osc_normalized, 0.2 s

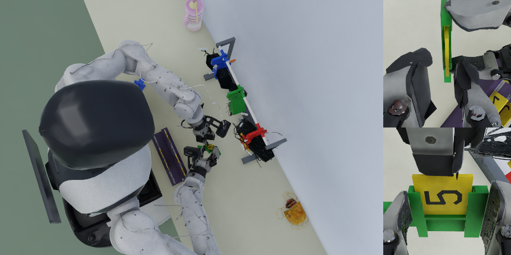R 364 -62 144, 72 64 -27, 68 -55 48, 61. L 361 -31 173, 16 -52 -84, -72 -64 26, 16. Camera 193 -221 1330, 11 23 -97, 92 -40 1

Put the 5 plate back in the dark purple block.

[0.005, -0.002, -0.003, 0.000, 0.000, 0.000, 0.68, 0.011, -0.028, -0.039, 0.003, -0.004, -0.001, 0.77]
